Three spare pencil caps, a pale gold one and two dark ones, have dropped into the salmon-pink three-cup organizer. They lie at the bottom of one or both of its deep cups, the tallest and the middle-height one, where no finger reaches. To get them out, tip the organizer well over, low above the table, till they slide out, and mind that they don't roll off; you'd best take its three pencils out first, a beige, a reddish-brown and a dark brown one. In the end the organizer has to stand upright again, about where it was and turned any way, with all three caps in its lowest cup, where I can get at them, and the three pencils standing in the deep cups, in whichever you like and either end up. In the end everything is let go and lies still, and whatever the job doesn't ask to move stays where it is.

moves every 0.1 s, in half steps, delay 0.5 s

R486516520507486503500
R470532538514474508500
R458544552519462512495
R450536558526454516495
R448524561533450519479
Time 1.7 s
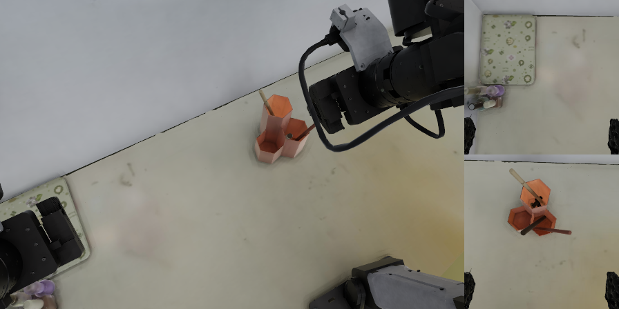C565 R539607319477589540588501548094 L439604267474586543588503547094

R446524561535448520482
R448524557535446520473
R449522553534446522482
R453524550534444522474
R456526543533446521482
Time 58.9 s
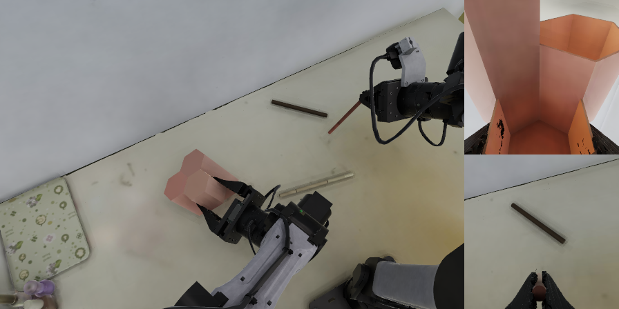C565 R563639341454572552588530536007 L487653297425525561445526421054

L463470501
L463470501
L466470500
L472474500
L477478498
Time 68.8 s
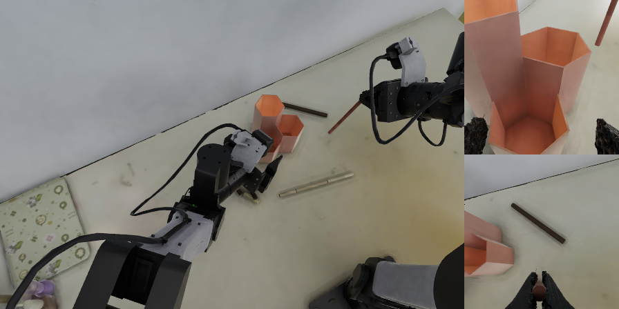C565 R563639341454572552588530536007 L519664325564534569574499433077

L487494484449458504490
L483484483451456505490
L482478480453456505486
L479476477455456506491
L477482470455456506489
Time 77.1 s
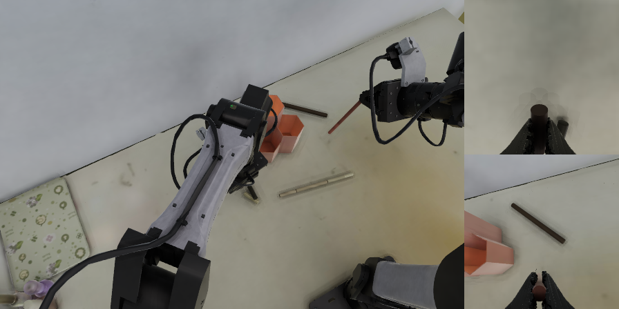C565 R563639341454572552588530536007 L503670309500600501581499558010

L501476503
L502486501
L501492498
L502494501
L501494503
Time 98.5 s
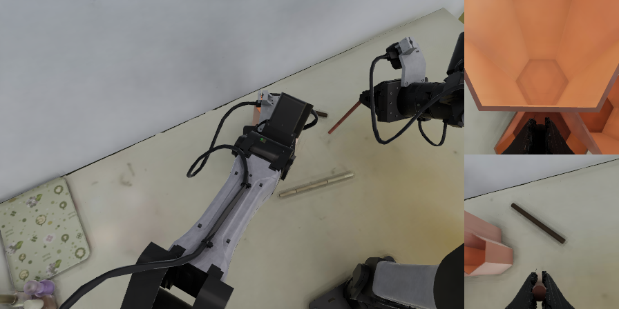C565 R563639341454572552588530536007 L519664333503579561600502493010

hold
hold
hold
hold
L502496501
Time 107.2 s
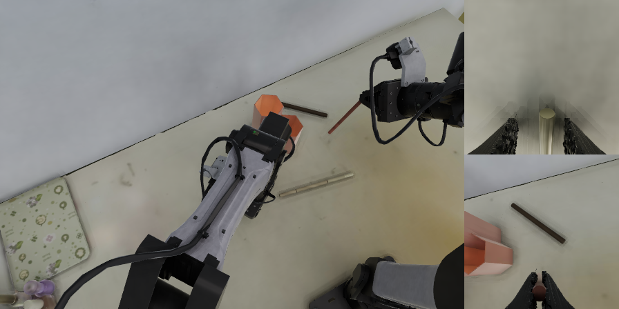C565 R563639341454572552588530536007 L509678299497600497551504586034

L500504496499502502491
L500504496
L500504496
L500456496
L500408496
L500410496
L497426497
L487460484495498502491
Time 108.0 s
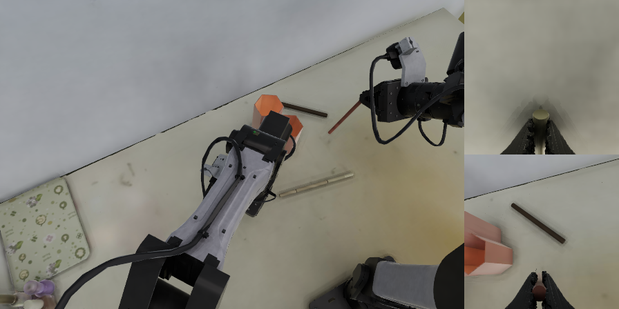C565 R563639341454572552588530536007 L510678301498600499551502586010

L485468483493498502491
L489468489
L490468492
L493470495
L494474498
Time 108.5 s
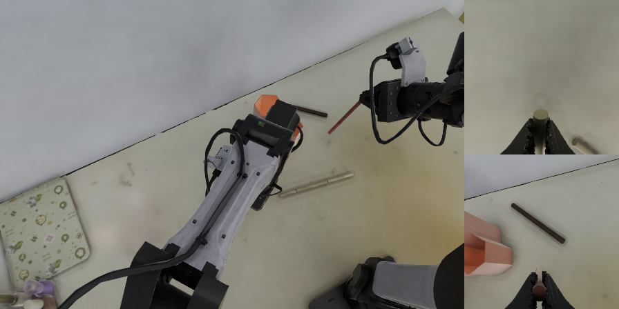C565 R563639341454572552588530536007 L511671301498600500552501586010

L496480500
L499482502
L500484504
L500488504
L500488504
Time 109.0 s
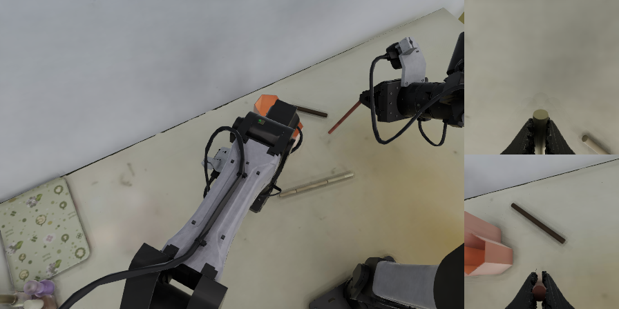C565 R563639341454572552588530536007 L510669300497600497552504586010

L500490504
L499492504
L499498504
hold
hold
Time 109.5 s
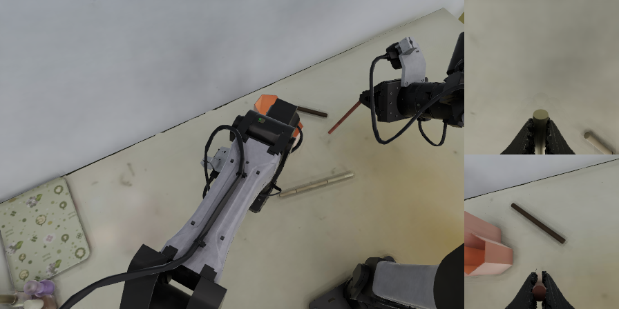C565 R563639341454572552588530536007 L510667300497600497552504586010

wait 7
L508470529511502494491
L514440557522504487491
L519434583530504484491
L519452584528506483491
L512486563517508489491
L518516565514510491491
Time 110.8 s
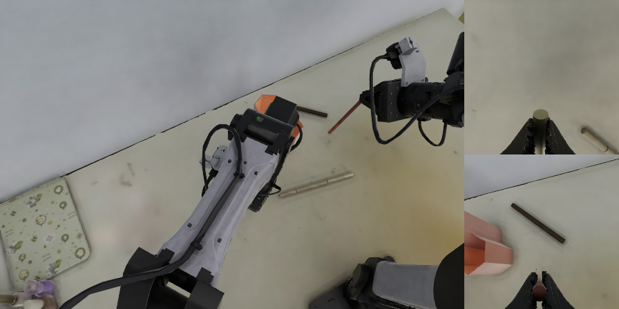C565 R563639341454572552588530536007 L510666300498600499551502586010

L524534576517510489491
L528546582517510489491
L529550584520510488491
L529554574516510491491
L528562560513508494491
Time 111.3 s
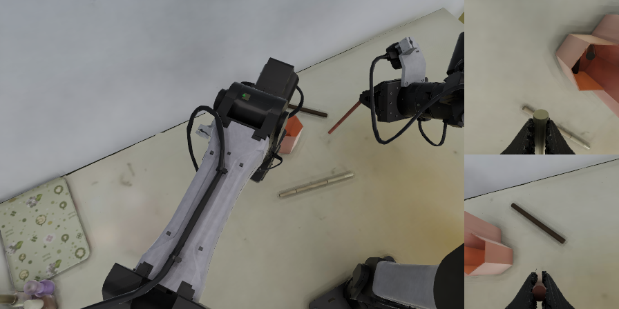C565 R563639341454572552588530536007 L513650315510598520550478584010

L526568549508508497491
L523570541505506498491
L519562533504506500491
L519560529504506500491
L518558526502506501491
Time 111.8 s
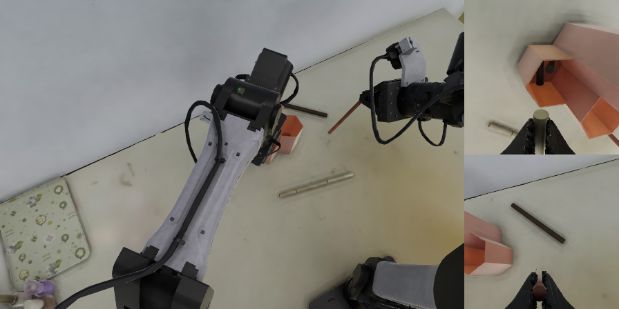C565 R563639341454572552588530536007 L516654326516595528550468581010

L517564524
L515570521
L516564519
L515552521502506501491
L517546522504506500491
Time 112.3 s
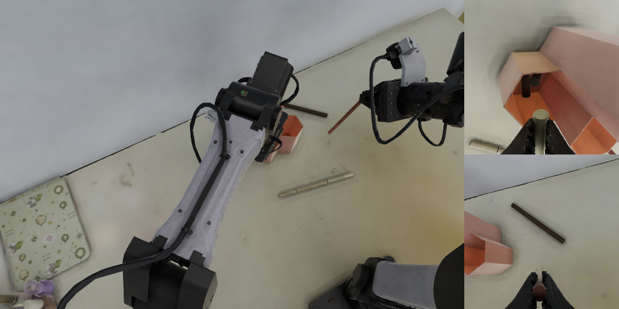C565 R563639341454572552588530536007 L517658329518594530549465579010

L517550522504506500491
L516550519
L514552514
L512554509497506501514
L510554506497506503506
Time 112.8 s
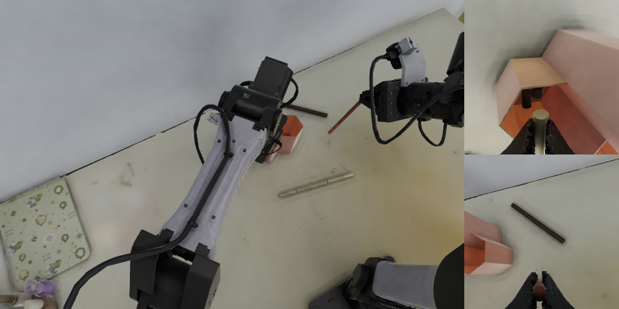C565 R563639341454572552588530536007 L518662330517594529550467580010

L510556506497506503500
L509550505497504503500
L507530503
L506510500
hold
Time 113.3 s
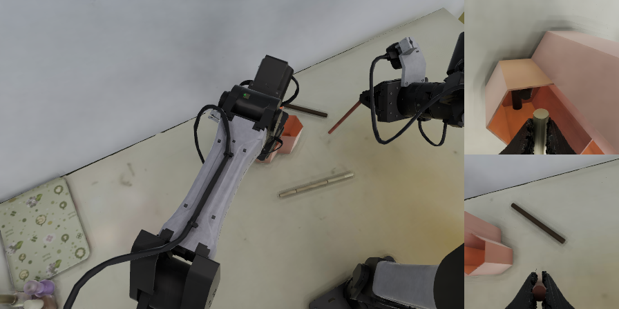C565 R563639341454572552588530536007 L518662331518593531550464579018

hold
hold
hold
hold
hold
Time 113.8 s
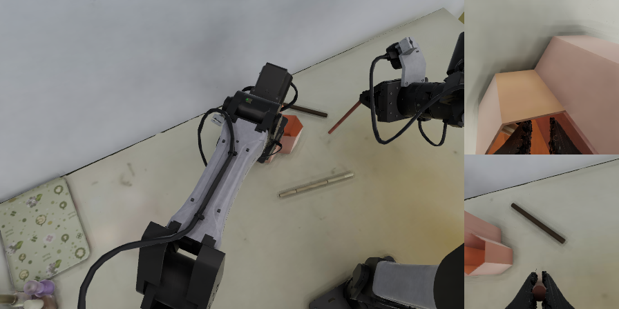C565 R563639341454572552588530536007 L519669333518594530551466579015

hold
R489472496504498501495 L498488495
R479444492507496505495 L495478490
R472420489510494506495 L492470486
R458400486518490509495 L491458484
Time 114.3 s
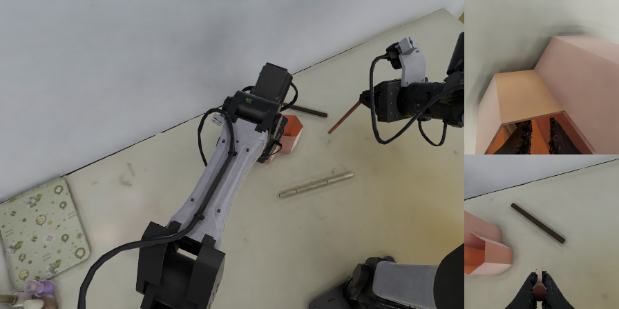C565 R563639341454572552588530536007 L519669333518594530551466579015

R440398477518486514495 L488446480
R435414475516486515495 L487440478
R427424474513486516495 L485424477
R420430473515488517495 L482410474
R436442477511490515495 L483412476
R448468484510494513495 L489418483
R460498493507498509495 L492428488505500498500
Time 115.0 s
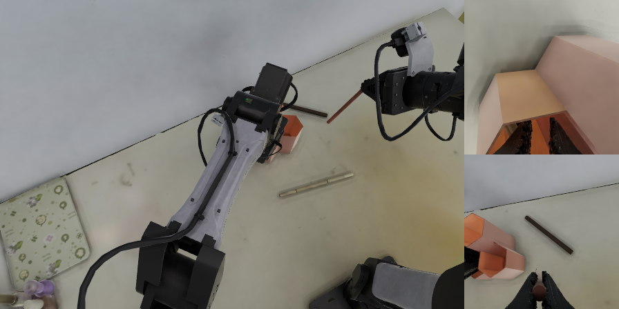C565 R557625339449566556585529544007 L519669332517594529551466579015

R464524499503498508495 L491440490
R470532501504500506495 L492442493
R480536507507502503495 L494440493507500498500
R482538508510502502495 L497442497508500497500
R485538511511502500495 L498450499508500497500
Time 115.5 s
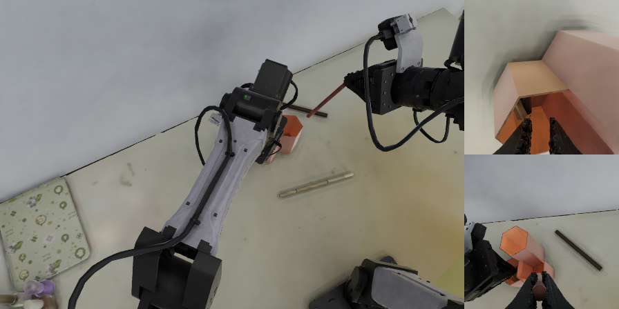C565 R547620336443560556581531550007 L518665330517595528552468579015

R490536513511504498495 L499472502
R492532514512504496495
R494530515512504496495 L500514500
R494528515512504496495 L500516500
R496528516511504498495 L500516500
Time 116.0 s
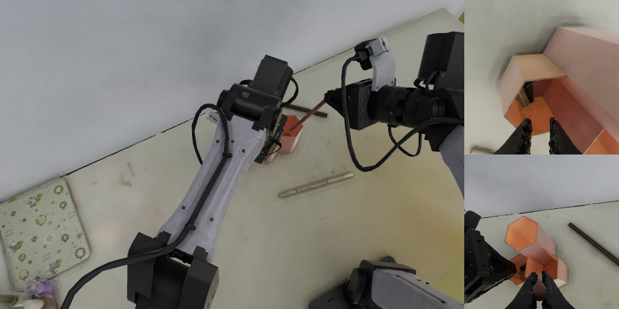C565 R542631334440560552579536550007 L517657328518594530551466579015

R499516514511504498495 L500516500
R499514514510504497495 L500516500
R497514514510504497495 L500514500
R496514509507504498495 L500514500
R497516507505504498495 L500514500
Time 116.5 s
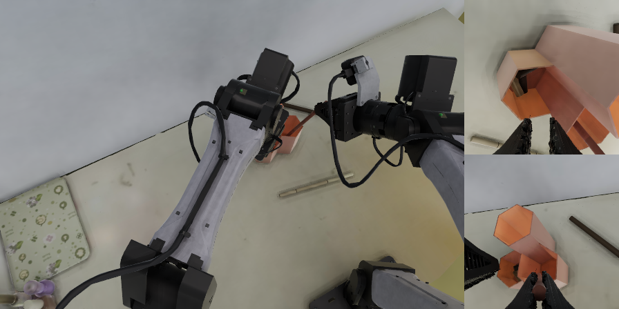C565 R540641334440560553579535550007 L517655328518594530551465578015

R498514510505504498495 L500514500
R498510510505504498495 L500514500
R498514510 L500514500
R496516509 L500514500
R496520509 L500512500
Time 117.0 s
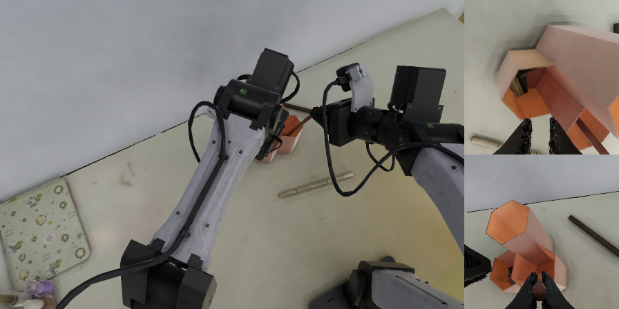C565 R539643335440558555579534551007 L517655328518594530551465578015

R495524509 L500512500
R498518510 L500508500
R499514508 L499504502
R501508509501504496521
R502508507501504498521
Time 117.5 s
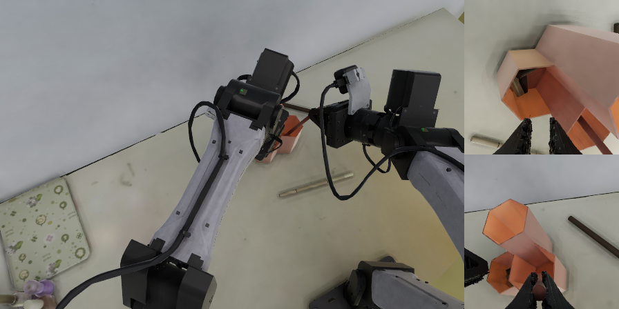C565 R538645335440558556579533551007 L517656328518594530551465578015

R502508507501502498516
R502508507
R500508504
R501506503
hold
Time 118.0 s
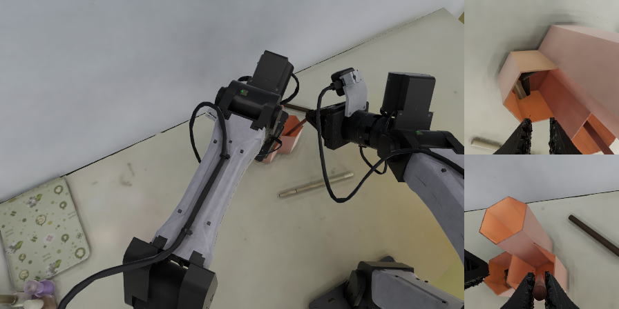C565 R538646335440558556579533551026 L517657328518594529552466579015

hold
hold
hold
hold
hold
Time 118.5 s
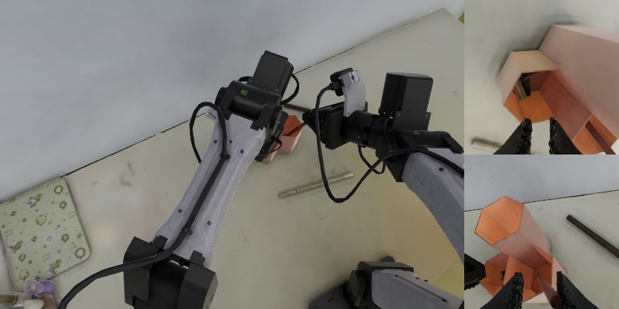C565 R538647336441558557580532551026 L517657328518594529552466579015

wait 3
R518470481 L470472482
R537440465 L443450465
R557440464501494492500 L425434450
R565440476507482483500 L424402451510500497500
R557462479505474481500 L440394455515502495500
R547494484498466478500 L449408450515504495500
R537512487496462477500 L451430443510504495500
R531512493498462478500 L451444443508502497500
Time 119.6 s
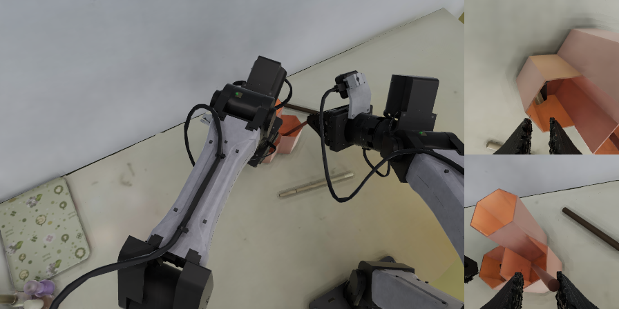C565 R544644334444560557582532547026 L510659323515596523552472581015

R528512500500462477509 L450446440508502497500
R527512508502462477509 L450444436510502497500
R527516515500464477505 L453448434510502497500
R525522518499464476507 L454452431511502498500
R519524522499464476507 L455458427510502497500
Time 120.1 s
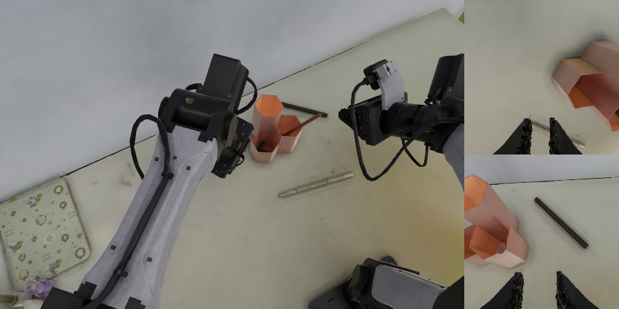C565 R557644335447569549579519558028 L497646312517595525551470580015

R515522523498464478500 L458466426510502497500
R508524523498464478505 L461472425510502497500
R500524523495462479505 L460478420510502497500
R491522522495462481500 L464482422510504497500
R485528528493456480500 L477484448510502497500
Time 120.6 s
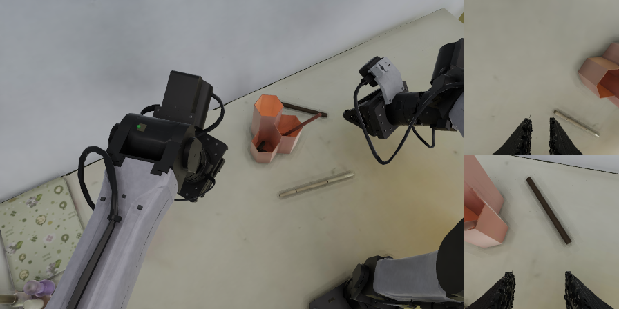C565 R562650341448576540569509572041 L488641301517595525551469580015

R481530527492456482500 L492484476509502499500
R483524517491462486500 L501490492507502498500
R481522504491470490500 L503494493505502498500
R484516498490476492500 L503494493505502498500
R483514500491480495500 L503494493505502498500
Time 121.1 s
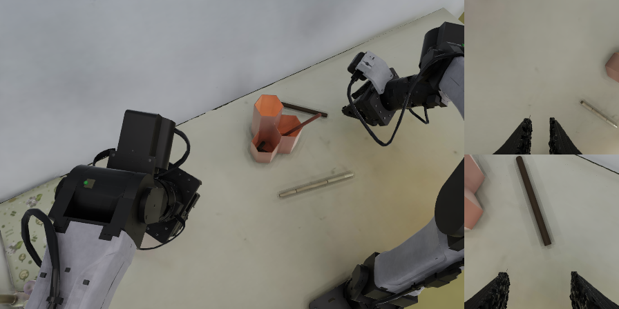C565 R563656350452583530554501584046 L479638286517595527551468580015

R483512500491482496500 L500492494
R485510494491484496500 L501490496
R488508493490486498500 L501490498
R488506493492486499500
R485506494492488499500
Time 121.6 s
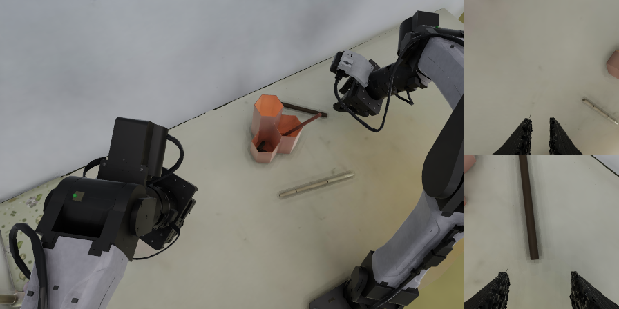C565 R560662356455587521539498592046 L480638286518595527551468580015

R486506492492488499500
R488502491492490499500
R493498491492492499500
R496496488491492501500
R495494485491494501500
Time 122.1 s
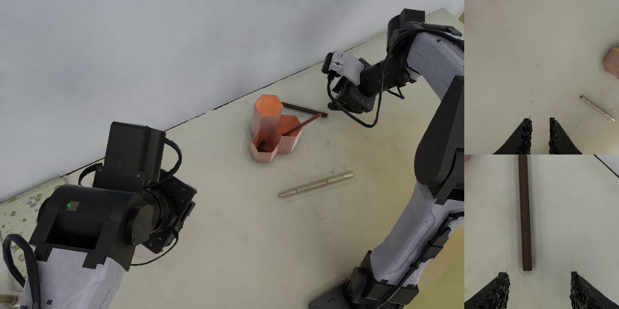C565 R558665358455588517534498594046 L480637285519594529551465578015

R494496483491494501500
R494496483490494503500
R495496485491494501500
R495498485493496502500
R496500488495498502500
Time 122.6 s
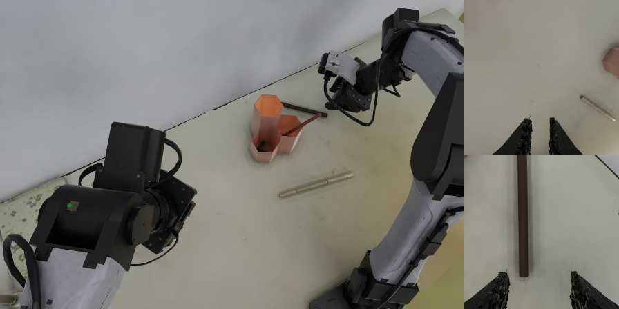C565 R557666359456588517531498595046 L480637285519594529551465578015

R497502490
R498500495
hold
hold
hold
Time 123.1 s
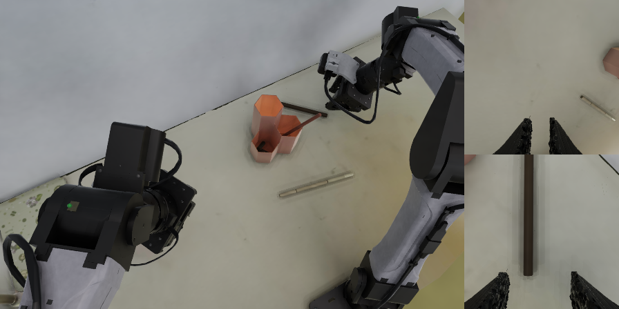C565 R557666357455589513529501596046 L480637285519594529551465578015

R503528493
R506556485
R500566489
R496558505
R494540521509502499500
R492532521509502499500
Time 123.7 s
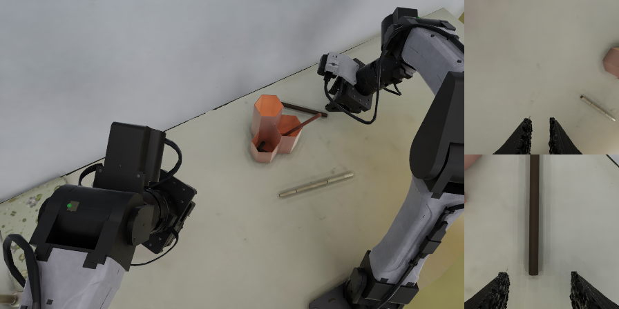C565 R556666357455589512529502596046 L480637285519594529551465578015

R490528515506504500500
R490526513
R496522511504506501493
R498516510502506501493
R500512506
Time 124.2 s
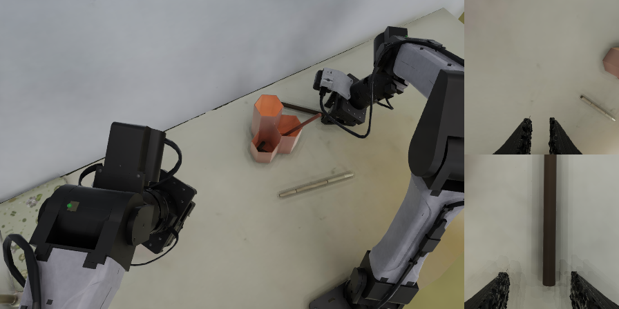C565 R556675354455589510528503596046 L480637285519594529551465578015

R498510506
R498510506
R498510506
R499510504499504502461
R499508502499502502461
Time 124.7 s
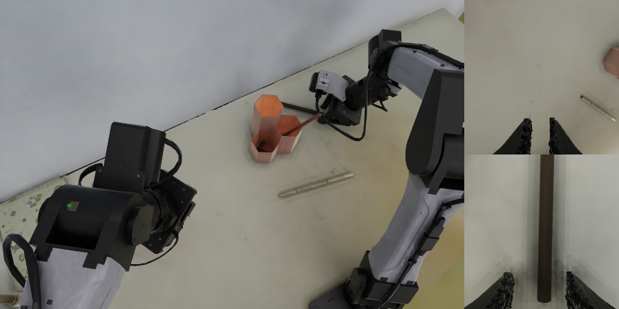C565 R555677355455589511527502596040 L480637285519594529551465578015

R500506500500502500485
R502506501500500500493
R501506498500500500493
R501506496498500499493
R501506496
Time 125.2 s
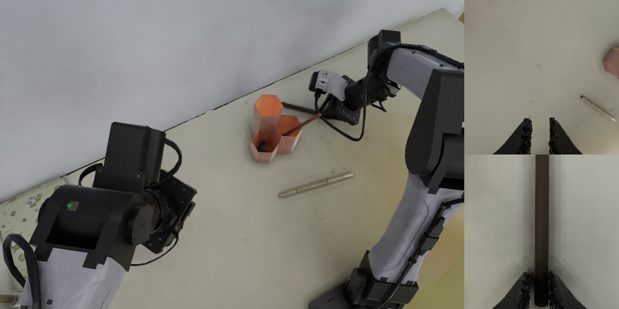C565 R554678356455588512529501596009 L480637285519594529551465578015

R501506496
R501458496
R501410496
R503412499
R503418503
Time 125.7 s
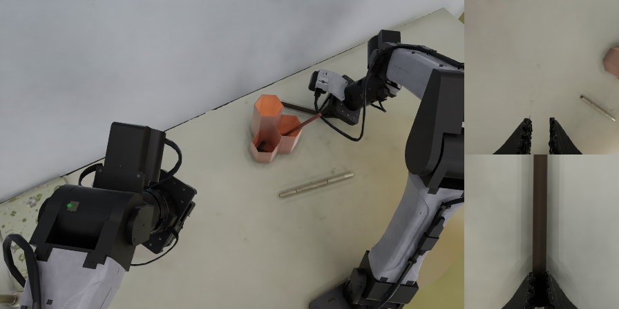C565 R554678356455588513530501595009 L480637285519594529551465578015

R503438497
R503444497
R503444503507500498493
R504444506510500497493
R503446508510500497493
R503456508510500497493
R503478503
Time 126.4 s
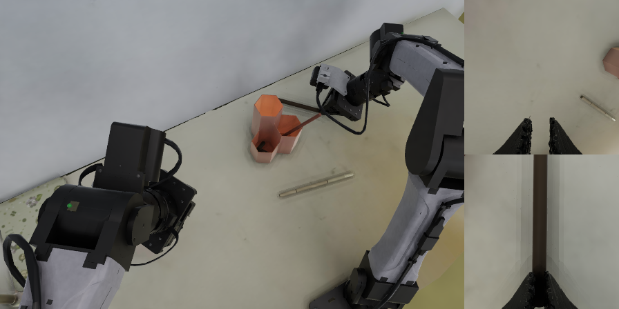C565 R554674355454588509530506595009 L480637285519594529551465578015

hold
R501510496
R501510498
R501508498
R501508498
